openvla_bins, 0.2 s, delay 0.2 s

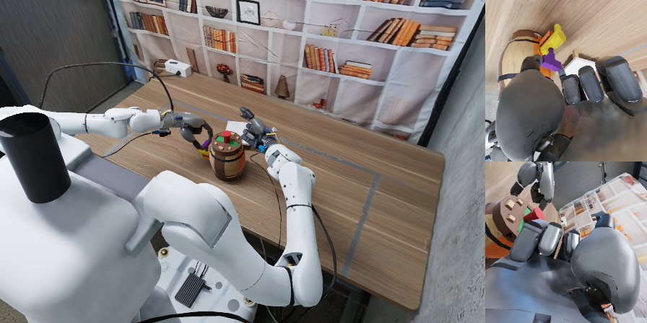R -2 -162 1074, -80 -59 13, -2 -19 -98, 48, tips -66 -135 233, -63 -195 232, -28 -136 138, -7 -141 132, 7 -152 120. L -146 -67 1230, 28 75 60, 45 -65 61, 35, tips -66 145 221, -67 192 221, -32 148 125, -15 158 120, 5 162 111. Camera 965, 0 -68 -73

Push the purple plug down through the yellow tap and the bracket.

128 128 128 128 128 128 135 128 128 128 128 128 128 128 128 128 128 128 128 128 128 128 128 129 130 128 128 128 79 128 128 128 128 128 128 128 128 128 128 128 128 128 128 128
